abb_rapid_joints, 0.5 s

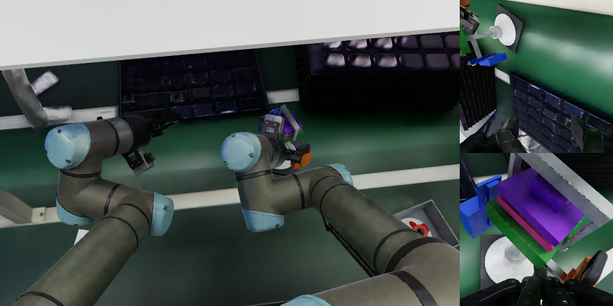R joints 98 -81 129 -157 -120 -152, 487 -192 120, 34 -47 -82, -46 -84 28, 0. L joints 68 -86 128 -176 -106 -43, 548 103 217, 50 -50 -71, -8 79 -61, 65. Camera 72 2 1024, 43 -5 -90, -11 -99 0
T_ROB_R: MoveAbsJ [98.0,-80.8,129.4,-157.4,-120.5,-152.1], vmax, fine, tool0;
T_ROB_R: g_MoveTo 0.3;
T_ROB_L: MoveAbsJ [67.6,-85.6,128.3,-176.0,-106.1,-42.7], vmax, fine, tool0;
T_ROB_L: g_MoveTo 64.6;

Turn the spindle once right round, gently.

T_ROB_R: MoveAbsJ [88.3,-84.4,138.5,-176.2,-105.7,-185.4], vmax, fine, tool0;
T_ROB_L: g_MoveTo 64.5;
